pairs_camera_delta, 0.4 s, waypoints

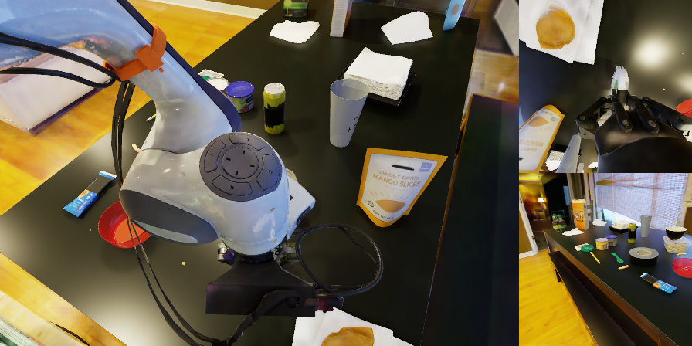R 4 166 561, 6 51 86, -100 2 6, 21. Camera 613, -5 -67 -74

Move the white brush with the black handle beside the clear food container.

position x=-10 y=-6 z=-4 rotation rx=+0.2 ry=+2.2 rz=+3.2 grip=-20
